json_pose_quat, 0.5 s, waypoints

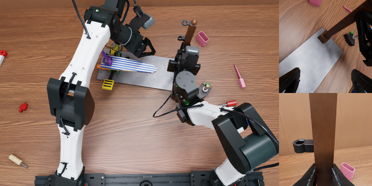R 442 -140 188, 98 -18 -1, -18 -98 -1, 20. L 450 -5 180, 1 -70 -71, -76 -47 45, 69. Camera 27 32 912, 33 -1 -95, -2 -100 0
{"right": {"position": [0.442, -0.140, 0.188], "rotation": [0.060, 0.709, -0.068, 0.700], "gripper": 0.020}, "left": {"position": [0.450, -0.005, 0.180], "rotation": [0.344, 0.842, -0.382, 0.163], "gripper": 0.069}}

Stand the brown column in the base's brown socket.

{"right": {"position": [0.442, -0.140, 0.186], "rotation": [0.061, 0.706, -0.071, 0.702], "gripper": 0.000}, "left": {"position": [0.449, -0.005, 0.180], "rotation": [0.343, 0.842, -0.382, 0.162], "gripper": 0.070}}
